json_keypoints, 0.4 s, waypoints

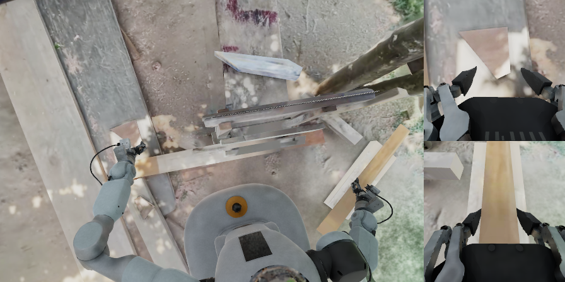R 21 -658 32, 37 -51 -77, -81 -59 1, 70. L 519 418 58, 46 -1 -89, -3 -100 0, 91. Camera 349 51 1524, 5 -1 -100, -26 -97 0
{"right": {"points": [-23.6, -596.1, 124.7, 57.1, -631.1, 31.5, -15.2, -684.3, 32.1]}, "left": {"points": [463.8, 419.6, 164.7, 517.0, 362.4, 58.1, 520.6, 473.2, 58.1]}}

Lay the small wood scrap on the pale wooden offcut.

{"right": {"points": [-22.1, -595.5, 124.2, 44.8, -640.7, 31.2, 0.7, -673.2, 31.5]}, "left": {"points": [463.8, 419.6, 164.7, 517.0, 361.8, 58.1, 520.7, 473.8, 58.1]}}
